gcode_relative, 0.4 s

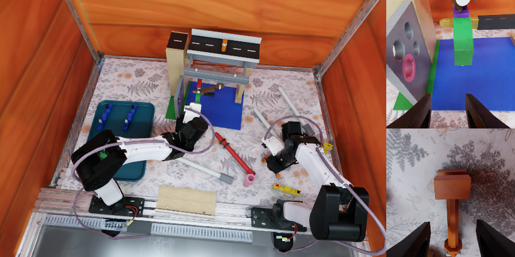R 203 -295 43, 8 4 -100, 57 -82 1, 44. L 353 50 138, 91 -4 -40, -7 -100 -6, 34. Camera -135 19 940, 47 2 -88, 8 -100 2

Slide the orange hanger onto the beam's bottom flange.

T1 G91 G1 X-0.1 Y-1.9 Z-7.9 A-0.8 B0.6 C-0.6 S44.8
T2 G91 G1 X0.0 Y0.0 Z0.0 A0.0 B0.0 C0.0 S34.5
